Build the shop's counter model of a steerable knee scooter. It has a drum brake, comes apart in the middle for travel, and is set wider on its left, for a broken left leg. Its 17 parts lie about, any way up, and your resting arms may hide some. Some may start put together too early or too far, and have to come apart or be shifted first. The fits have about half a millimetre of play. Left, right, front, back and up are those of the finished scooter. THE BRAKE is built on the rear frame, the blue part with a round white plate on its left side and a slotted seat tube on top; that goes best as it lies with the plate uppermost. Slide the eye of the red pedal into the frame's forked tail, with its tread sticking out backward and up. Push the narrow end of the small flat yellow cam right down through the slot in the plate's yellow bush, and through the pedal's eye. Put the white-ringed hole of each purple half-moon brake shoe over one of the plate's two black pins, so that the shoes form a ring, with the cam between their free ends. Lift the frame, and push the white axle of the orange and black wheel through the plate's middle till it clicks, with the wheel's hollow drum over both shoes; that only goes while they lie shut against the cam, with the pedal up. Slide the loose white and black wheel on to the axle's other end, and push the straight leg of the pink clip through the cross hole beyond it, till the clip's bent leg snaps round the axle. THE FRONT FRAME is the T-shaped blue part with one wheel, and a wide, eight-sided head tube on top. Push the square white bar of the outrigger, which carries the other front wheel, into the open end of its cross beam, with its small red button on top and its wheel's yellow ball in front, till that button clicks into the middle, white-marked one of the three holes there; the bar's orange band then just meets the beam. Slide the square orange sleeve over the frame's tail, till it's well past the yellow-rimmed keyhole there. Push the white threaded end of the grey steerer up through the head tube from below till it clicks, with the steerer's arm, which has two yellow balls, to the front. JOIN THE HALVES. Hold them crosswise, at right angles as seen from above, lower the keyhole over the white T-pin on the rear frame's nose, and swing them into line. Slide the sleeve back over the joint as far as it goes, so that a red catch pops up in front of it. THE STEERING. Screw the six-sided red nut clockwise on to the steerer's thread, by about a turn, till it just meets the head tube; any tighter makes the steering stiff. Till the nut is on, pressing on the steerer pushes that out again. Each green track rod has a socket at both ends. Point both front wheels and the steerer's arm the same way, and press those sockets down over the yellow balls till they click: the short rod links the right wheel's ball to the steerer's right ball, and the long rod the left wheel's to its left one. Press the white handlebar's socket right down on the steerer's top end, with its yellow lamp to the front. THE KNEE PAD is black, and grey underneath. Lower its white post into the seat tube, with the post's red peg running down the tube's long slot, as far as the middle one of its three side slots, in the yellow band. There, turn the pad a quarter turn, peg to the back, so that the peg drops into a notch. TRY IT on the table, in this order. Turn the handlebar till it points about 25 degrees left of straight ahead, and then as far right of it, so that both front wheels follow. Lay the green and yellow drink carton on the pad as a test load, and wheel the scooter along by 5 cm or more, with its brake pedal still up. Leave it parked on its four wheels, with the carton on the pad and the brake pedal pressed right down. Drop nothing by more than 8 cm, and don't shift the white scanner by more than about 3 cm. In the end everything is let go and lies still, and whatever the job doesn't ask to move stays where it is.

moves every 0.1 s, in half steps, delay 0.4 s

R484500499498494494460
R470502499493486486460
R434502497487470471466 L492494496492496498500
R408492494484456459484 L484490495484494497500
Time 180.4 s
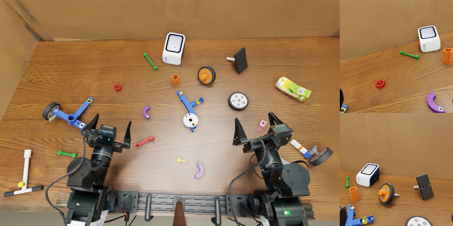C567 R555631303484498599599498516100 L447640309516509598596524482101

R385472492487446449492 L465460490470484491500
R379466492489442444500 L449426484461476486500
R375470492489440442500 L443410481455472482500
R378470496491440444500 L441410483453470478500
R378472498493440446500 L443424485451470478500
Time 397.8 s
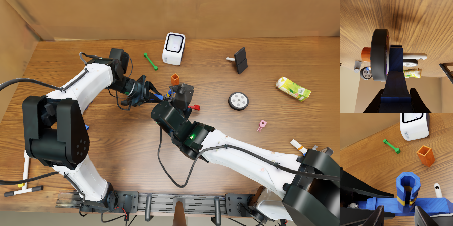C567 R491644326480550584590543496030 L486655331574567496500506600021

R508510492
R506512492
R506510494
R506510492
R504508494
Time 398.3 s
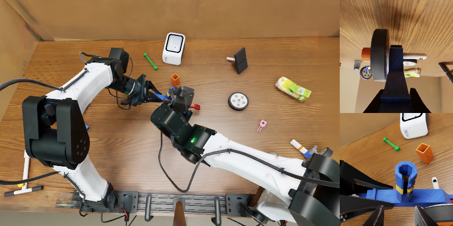C567 R492644324480550584590543496030 L486655332574567496500505600021

R502506496
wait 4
R503492488500500498540
R507484474500500498540
R522472461496506502540
R536464454492512506531
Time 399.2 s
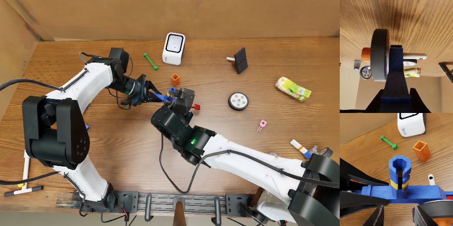C567 R492645323481551584591541496030 L486654332574567496500505600021

R565478481481530515519
R585492510471544523505
R598504539463558530500
R597500557462564540500
R591500562460564544500
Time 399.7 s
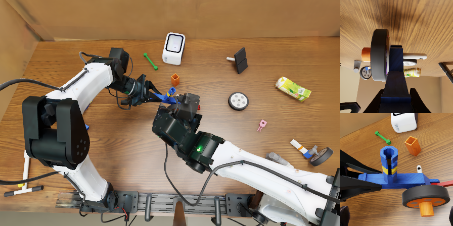C567 R499643314486558580592537489099 L486654332574567496500505600021

R589514560456562542500
R587526558452560540500
R587530556452560540500
R587528558454560540500
R587528560454560540500
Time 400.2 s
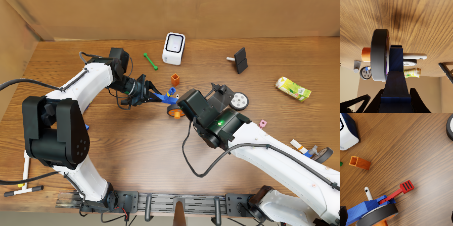C567 R526645322510578562571537441099 L486655332574567496500505600021

R587528562456560538500
R589528564456560538500
R577544560464552534500
R565558557471546531500
R534584538481530523500
